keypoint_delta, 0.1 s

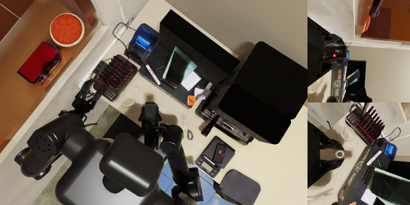R -19 1116 57, -2 84 55, 100 2 0, 35. L -279 1060 170, 58 -19 80, 80 -6 -60, 49. Camera 1182, 0 100 7, 100 0 0

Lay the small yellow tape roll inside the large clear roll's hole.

R479498516493500494470498508 L501502502486501510518498487
